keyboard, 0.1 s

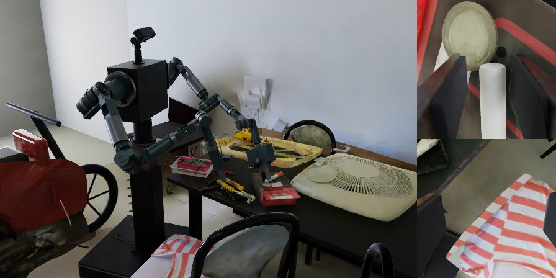R 60 708 1480, 32 95 3, 10 0 -100, 59. L 282 808 1656, 22 86 -47, -54 51 67, 26. Camera 897, 0 34 94, 100 0 0

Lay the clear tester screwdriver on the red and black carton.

R> x1 L> a1 r15 w8 x2
